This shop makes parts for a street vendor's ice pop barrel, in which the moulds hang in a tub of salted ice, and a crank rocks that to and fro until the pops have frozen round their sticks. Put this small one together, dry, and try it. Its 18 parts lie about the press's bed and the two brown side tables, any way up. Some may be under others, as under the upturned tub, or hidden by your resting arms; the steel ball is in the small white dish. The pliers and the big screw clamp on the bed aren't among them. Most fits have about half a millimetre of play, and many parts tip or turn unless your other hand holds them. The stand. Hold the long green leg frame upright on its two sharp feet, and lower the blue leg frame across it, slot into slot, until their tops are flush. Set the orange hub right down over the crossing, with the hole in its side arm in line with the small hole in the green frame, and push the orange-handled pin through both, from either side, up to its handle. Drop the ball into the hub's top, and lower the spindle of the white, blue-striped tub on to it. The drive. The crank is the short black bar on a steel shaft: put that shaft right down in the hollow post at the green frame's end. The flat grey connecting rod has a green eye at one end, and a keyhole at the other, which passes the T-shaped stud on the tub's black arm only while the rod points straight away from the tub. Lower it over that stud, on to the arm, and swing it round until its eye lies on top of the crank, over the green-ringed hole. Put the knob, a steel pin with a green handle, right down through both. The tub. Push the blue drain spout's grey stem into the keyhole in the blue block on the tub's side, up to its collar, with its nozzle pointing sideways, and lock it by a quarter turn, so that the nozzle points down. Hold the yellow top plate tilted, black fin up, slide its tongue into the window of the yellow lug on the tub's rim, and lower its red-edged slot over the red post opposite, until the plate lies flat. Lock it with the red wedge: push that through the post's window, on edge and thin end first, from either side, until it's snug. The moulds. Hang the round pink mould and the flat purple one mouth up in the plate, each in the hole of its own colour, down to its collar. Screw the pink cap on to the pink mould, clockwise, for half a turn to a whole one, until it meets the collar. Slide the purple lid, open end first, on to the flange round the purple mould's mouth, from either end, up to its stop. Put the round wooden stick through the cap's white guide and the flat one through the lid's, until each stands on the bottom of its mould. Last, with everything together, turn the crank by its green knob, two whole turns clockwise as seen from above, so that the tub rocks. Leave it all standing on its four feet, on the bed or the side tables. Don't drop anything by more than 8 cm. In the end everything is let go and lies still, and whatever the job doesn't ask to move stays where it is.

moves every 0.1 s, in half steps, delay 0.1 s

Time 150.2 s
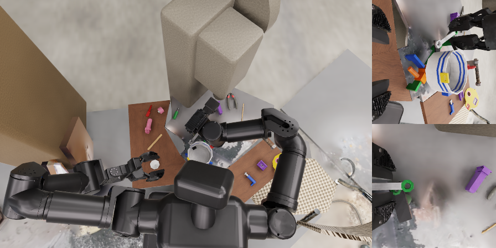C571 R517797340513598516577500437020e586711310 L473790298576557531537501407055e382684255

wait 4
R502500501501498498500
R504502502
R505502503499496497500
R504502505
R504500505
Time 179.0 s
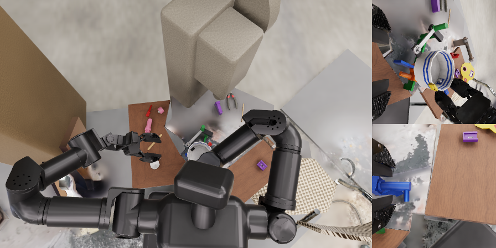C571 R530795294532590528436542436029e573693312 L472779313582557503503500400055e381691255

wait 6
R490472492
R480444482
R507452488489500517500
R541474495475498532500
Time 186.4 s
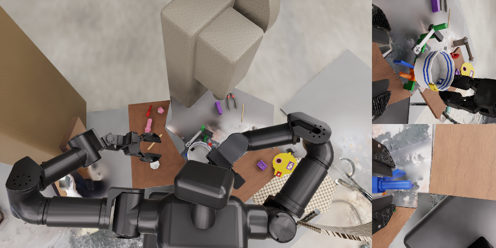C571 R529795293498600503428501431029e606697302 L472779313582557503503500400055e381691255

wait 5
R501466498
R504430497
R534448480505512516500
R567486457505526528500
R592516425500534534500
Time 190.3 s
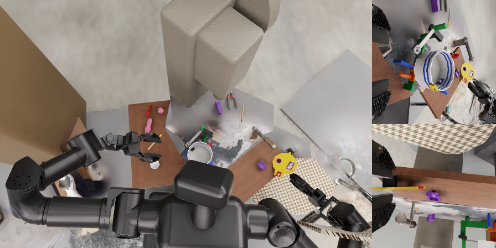C571 R627813287442540571466409524025e624735198 L472779313582557503503500400055e381691255

R487504516503500499500
R489506517
R487506516501500498500
R489506517
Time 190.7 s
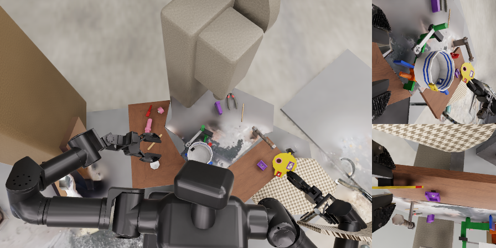C571 R625814290443540571466409523025e623737199 L472779313582557503503500400055e381691255

R492502511
R492502511
R490504510
R489506512
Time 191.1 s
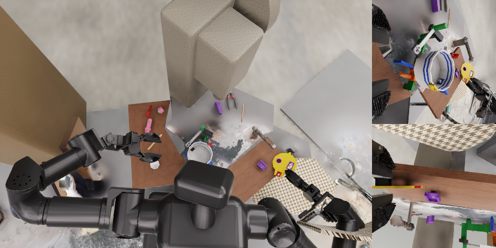C571 R623815292443540571465409523025e623739199 L472779313582557503503500400055e381691255

R492504510
R496500507
hold
R499500502500500500475
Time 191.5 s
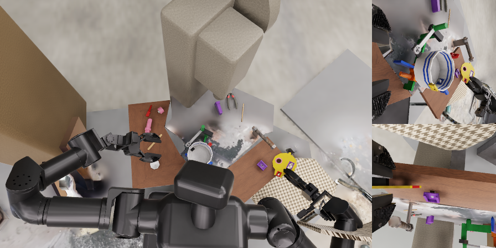C571 R622816293443540571465409523025e623740200 L472779313582557503503500400055e381691255

R499500502500500500475
R499498502501500498483
hold
hold
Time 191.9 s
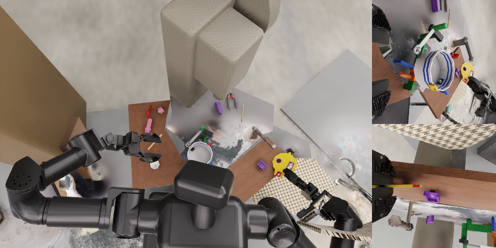C571 R622815294443540572465409523004e622739199 L472779313582557503503500400055e381691255

hold
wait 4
R503466499498500504497 L522472498491480500491
R505432498495502504497 L542444498479460500491
R518400496481510517497 L551430489475454500483
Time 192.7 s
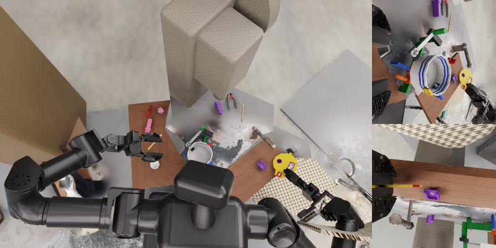C571 R622812293443541571466409525004e623737198 L475776313582557509514495401051e382686254

R529386489468518530497 L551430489475454500487
R527386488458524534497 L551430489475456500484
R518392485453526536497e545354497 L552430492477456501489
R491400484445528543497e538326501 L554430493477456501492
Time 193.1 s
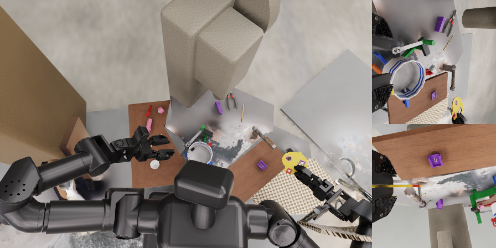C571 R626790293444543570488412545004e627725197 L485762312576560526547477415034e387670250

R472402489437530548497e526318507 L555428491477456501500
R444410494432530554497e509322509 L532456495487476502500
R422416501431532556497e492330514 L512484495e495508493
R396428507432530558497e481342514 Le484524496
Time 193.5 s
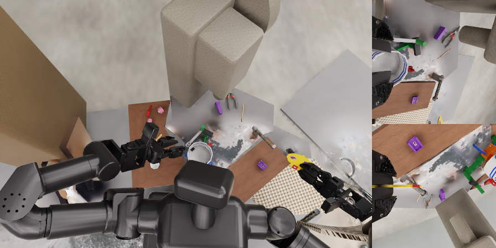C571 R623773293444550567520430569004e630699196 L493752311568565534565467432029e392662247

R377440508433528555497e471360516 L501496503
R363454512441524550497e470390518 L498498504
R365464517452520542497
R369472522457518536497
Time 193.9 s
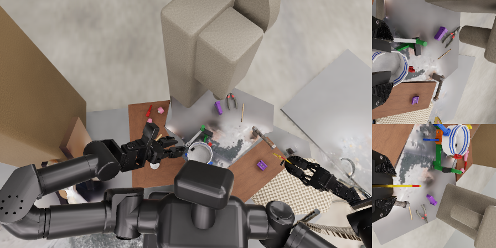C571 R602762297439554558555477580004e625675199 L493751311568565535565467432029e390664247

R370476525460518535497 Le489518499
R372480526462518532497 Le488520498
R372484526463516530497
R372488526466514529497e531514540
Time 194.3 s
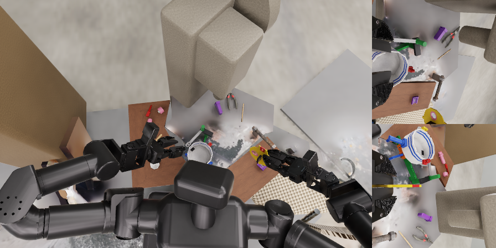C571 R578757303434554552569516571004e625666206 L493751311568564535565467432029e389666247

R372490526468514528497e545538547
R374488529471514528497
R375490527471514528497 Le489520499
R375494527471512528497 Le488522498
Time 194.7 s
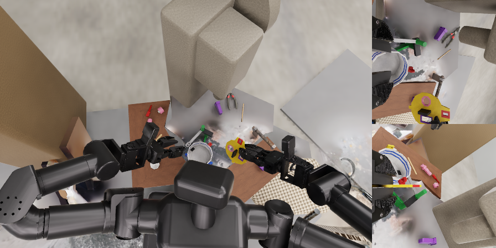C571 R554756309430552549571546553004e633674217 L493751311568565535566468432029e389667247

R377492528472512526497
R378492531472514526497
R380492532474514527497
R381494533474516527497
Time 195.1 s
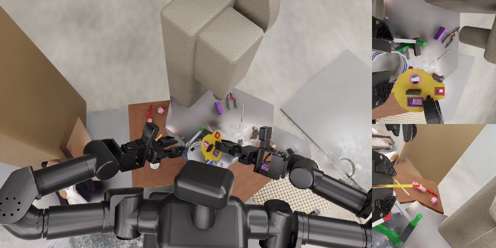C571 R529756315426549546565568533004e642697237 L493751311568564535566467432029e387669246

R382494536471516528497 Le489520499
R429496521481508517497 Le491518500
R478500506494502506497e491514525
R503502506e503484506
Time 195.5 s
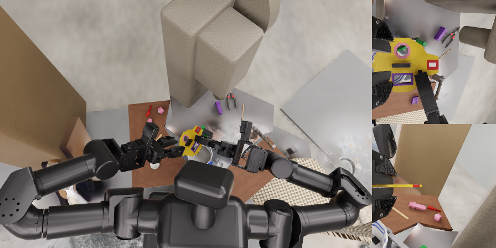C571 R511755320422545544557581517004e638725254 L493751311568565535566467432029e386671246

hold
hold
hold
hold
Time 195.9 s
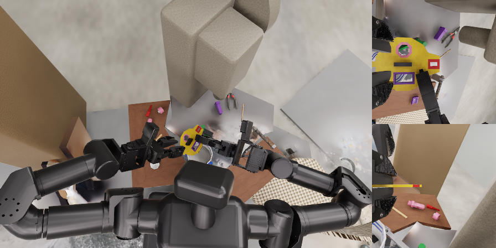C571 R511755320423545545557580517004e639723254 L493751311568564535566467432029e386671246

hold
hold
L516512504
L527522508
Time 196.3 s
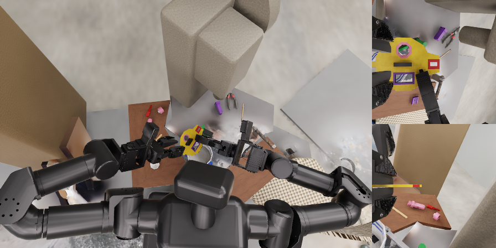C571 R511755320423545545557580517004e638723254 L494752311568565535566468432029e386672247

L532522504501500498500
L520512502e486550529
L518510501e487550523
L518508505
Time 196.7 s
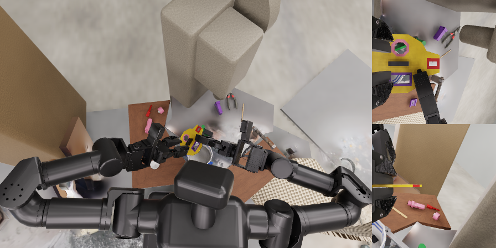C571 R511755320423545545557580517004e638723254 L498755313567564536567468433029e383681256

L516510504
L512508502
L508506502e498516512
L507506504e499514513
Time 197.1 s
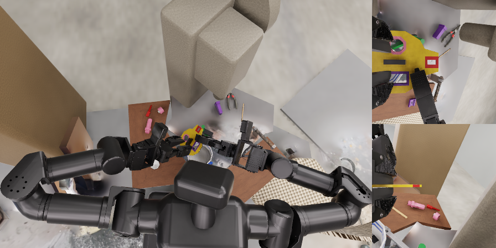C571 R511755320423545545557580517004e638723254 L500757313568564536566468432029e383685260

L511506504
L511508504
L506508501
L502504501
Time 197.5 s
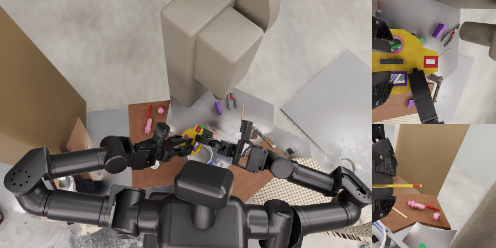C571 R511755320423545545557580517004e638723254 L502759314568564536566468432029e384686264

hold
L501498503503500499472
L502498501501500498472
L503500499500500500480
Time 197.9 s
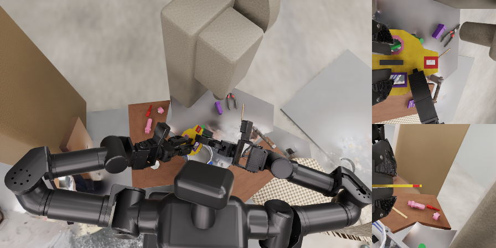C571 R511755320423545545557580517004e638723254 L502759314568564536566468432015e384686264

L500500500500500500493
L500500500500500500493
L500500500500500500493
hold
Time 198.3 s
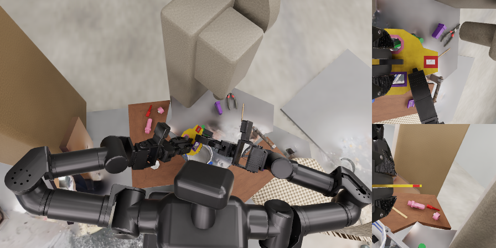C571 R511755320423545545557580517004e638723254 L502759314568564536566468432008e384686264

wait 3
R500500500500500500517
R500500500500500500517
R500500500500500500514
R500500500500500500507
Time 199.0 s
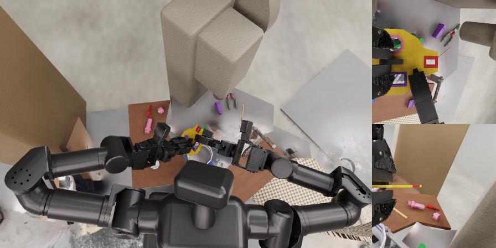C571 R511755320423545545557581517016e638723254 L502759314568564536566468432008e384685264

hold
hold
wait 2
R514492492
R524486486
